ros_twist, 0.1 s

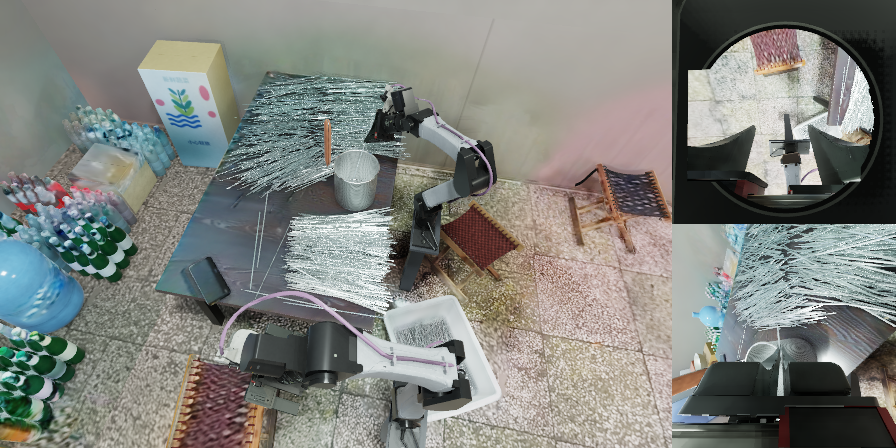R 247 -491 686, 73 -35 -59, -68 -46 -57, 3. L 281 348 805, 49 -2 -87, -1 -100 2, 87. Camera 148 500 1594, 12 -56 -82, -98 -21 0

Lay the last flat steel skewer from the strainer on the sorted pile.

right_twist: {linear: {x: -0.007, y: -0.003, z: 0.068}, angular: {x: -0.10, y: 0.18, z: -0.06}}
right_gripper: {position: 0.000}
left_twist: {linear: {x: 0.000, y: 0.000, z: 0.000}, angular: {x: 0.00, y: 0.00, z: 0.00}}
left_gripper: {position: 0.087}
